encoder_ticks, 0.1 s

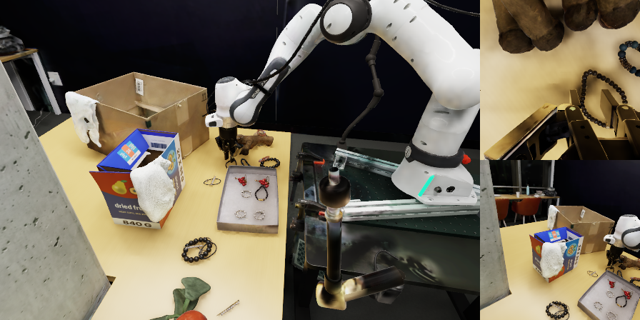R joints -28 59 14 -89 -24 145 -63, 648 -181 25, -1 -2 -100, -88 48 0, 28. Camera 404 752 683, 17 -80 -57, -98 -21 0
1725,2720,2209,1037,1777,3695,1336,28

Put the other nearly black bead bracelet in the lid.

1725,2746,2210,1061,1788,3700,1318,28
